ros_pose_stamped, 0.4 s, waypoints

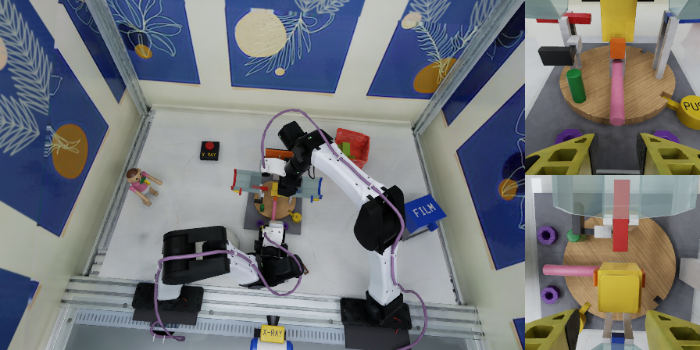R 344 -8 130, -1 30 -95, 100 -2 -2, 42. L 230 11 54, 95 -3 -31, -3 -100 1, 25. Camera -119 40 946, 52 2 -85, 7 -100 2
right_pose: {position: {x: 0.3436, y: -0.0080, z: 0.1300}, orientation: {x: -0.707, y: -0.690, z: -0.103, w: 0.114}}
right_gripper: {position: 0.0422}
left_pose: {position: {x: 0.2302, y: 0.0108, z: 0.0539}, orientation: {x: 0.808, y: -0.008, z: 0.588, w: 0.011}}
left_gripper: {position: 0.0255}

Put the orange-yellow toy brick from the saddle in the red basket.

right_pose: {position: {x: 0.3460, y: -0.0012, z: 0.1135}, orientation: {x: -0.710, y: -0.685, z: -0.116, w: 0.111}}
right_gripper: {position: 0.0419}
left_pose: {position: {x: 0.2302, y: 0.0107, z: 0.0538}, orientation: {x: 0.809, y: -0.008, z: 0.587, w: 0.012}}
left_gripper: {position: 0.0253}
